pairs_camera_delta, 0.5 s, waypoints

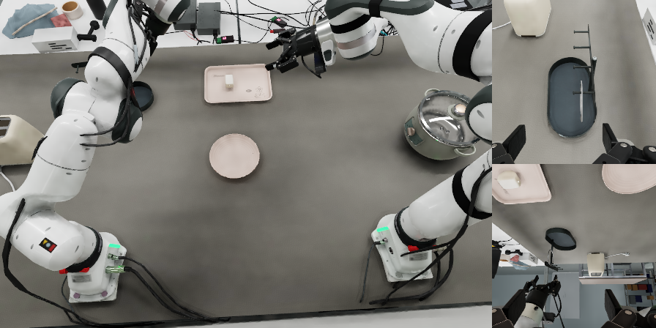R 65 -345 957, -86 17 48, -6 90 -43, 89. L -389 -431 1108, -63 42 65, -13 -89 45, 88. Camera 1081, -1 -44 -90

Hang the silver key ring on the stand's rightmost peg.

R: position x=+0 y=+0 z=+0 rotation rx=-0.1 ry=+0.0 rz=+0.0 | L: position x=+0 y=-2 z=+2 rotation rx=+0.5 ry=-0.1 rz=+0.1 grip=+1
